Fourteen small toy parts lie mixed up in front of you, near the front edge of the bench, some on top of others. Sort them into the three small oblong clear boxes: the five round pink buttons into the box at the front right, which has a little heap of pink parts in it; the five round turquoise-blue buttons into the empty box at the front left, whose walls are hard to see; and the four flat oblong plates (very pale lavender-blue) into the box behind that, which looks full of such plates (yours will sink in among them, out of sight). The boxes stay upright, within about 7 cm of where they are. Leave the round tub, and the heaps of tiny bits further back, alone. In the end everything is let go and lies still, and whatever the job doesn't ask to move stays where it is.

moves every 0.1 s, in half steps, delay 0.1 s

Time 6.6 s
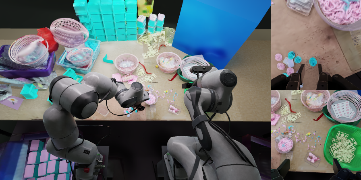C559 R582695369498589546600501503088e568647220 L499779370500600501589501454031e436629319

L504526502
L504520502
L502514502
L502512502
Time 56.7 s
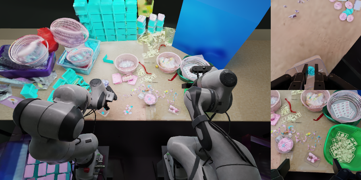C559 R582695369498589546600501503088e568647220 L439770371500600500556500417017e426619291

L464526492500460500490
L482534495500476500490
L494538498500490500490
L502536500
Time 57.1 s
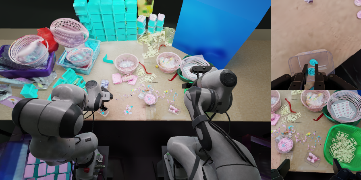C559 R582695369498589546600501503088e568647220 L432773369500600500573500432017e425620293

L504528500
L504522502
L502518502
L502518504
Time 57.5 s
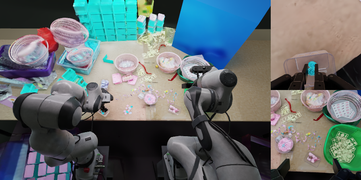C559 R582695369498589546600501503088e568647220 L432778369500600500574500433017e422620300

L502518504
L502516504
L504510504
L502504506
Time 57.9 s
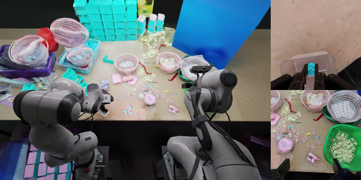C559 R582695369498589546600501503088e568647220 L432781368500600500574500433017e420621303

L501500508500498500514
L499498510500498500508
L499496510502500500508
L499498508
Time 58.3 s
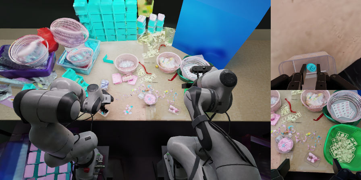C559 R582695369498589546600501503088e568647220 L432782368500600500574500433025e419622304

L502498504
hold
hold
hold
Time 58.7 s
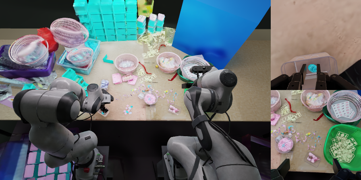C559 R582695369498589546600501503088e568647220 L432781369500600500574500433025e419622304

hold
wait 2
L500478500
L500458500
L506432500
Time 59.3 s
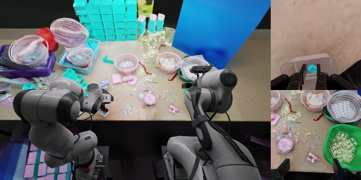C559 R582695369498589546600501503088e568647220 L433781369501600500575500433025e420621303

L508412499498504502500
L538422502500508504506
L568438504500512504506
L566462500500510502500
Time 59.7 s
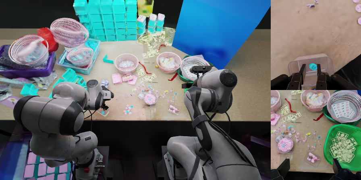C559 R582695369498589546600501503088e568647220 L435772372501600501574500433028e425620295

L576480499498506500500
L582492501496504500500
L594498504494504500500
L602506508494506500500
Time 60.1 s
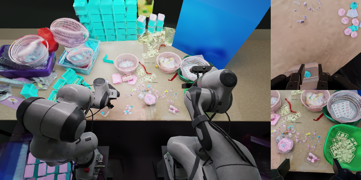C559 R582695369498589546600501503088e568647220 L446769373499600503571502430031e428620292

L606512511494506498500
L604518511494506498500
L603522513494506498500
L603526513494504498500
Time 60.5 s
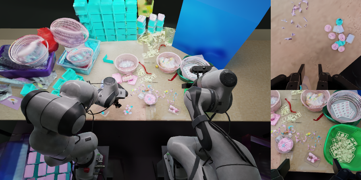C559 R582695369498589546600501503088e568647220 L460770375499600503569503427031e426621299

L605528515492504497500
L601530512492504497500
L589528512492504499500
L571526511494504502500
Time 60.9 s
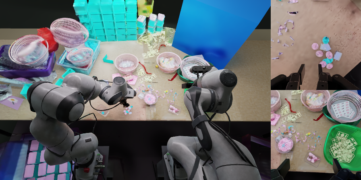C559 R582695369498589546600501503088e568647220 L475773378501600503567501425031e423624311

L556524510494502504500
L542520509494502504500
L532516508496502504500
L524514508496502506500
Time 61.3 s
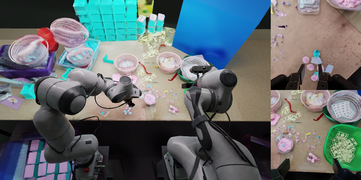C559 R582695369498589546600501503088e568647220 L485776379503600501565499424031e423628320

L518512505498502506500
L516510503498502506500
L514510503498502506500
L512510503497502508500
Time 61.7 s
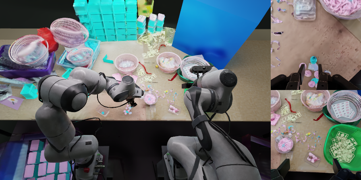C559 R582695369498589546600501503088e568647220 L489777380503600501565499424031e424630323

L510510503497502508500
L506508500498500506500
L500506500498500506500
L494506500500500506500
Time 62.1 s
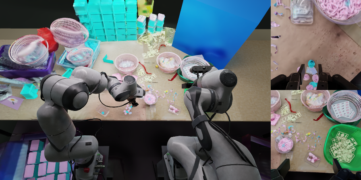C559 R582695369498589546600501503088e568647220 L491777381503600500565498424031e425631325

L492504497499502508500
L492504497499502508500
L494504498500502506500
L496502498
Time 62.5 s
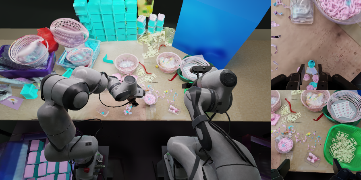C559 R582695369498589546600501503088e568647220 L491778381502600500565499424031e425631325

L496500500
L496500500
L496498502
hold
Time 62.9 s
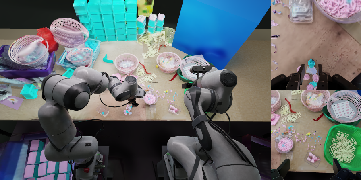C559 R582695369498589546600501503088e568647220 L490778380501600500564500423031e426631325

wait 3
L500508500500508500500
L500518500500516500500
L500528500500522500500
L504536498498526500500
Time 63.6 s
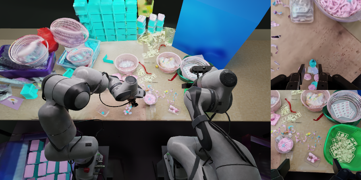C559 R582695369498589546600501503088e568647220 L490779381499600501562501421031e426631326

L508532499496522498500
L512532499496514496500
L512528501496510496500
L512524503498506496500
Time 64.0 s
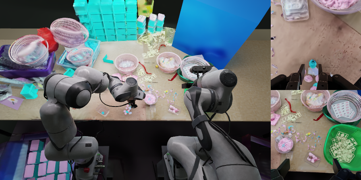C559 R582695369498589546600501503088e568647220 L489782380498600500555502417031e426633328

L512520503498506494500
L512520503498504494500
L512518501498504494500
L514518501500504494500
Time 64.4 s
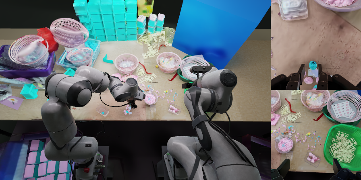C559 R582695369498589546600501503088e568647220 L489784380497600500555501416031e426634330

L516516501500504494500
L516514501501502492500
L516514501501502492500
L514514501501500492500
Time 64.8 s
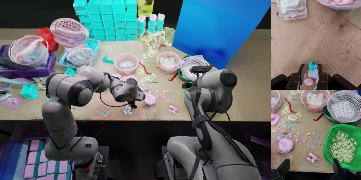C559 R582695369498589546600501503088e568647220 L489785380497600500553502416031e427635331

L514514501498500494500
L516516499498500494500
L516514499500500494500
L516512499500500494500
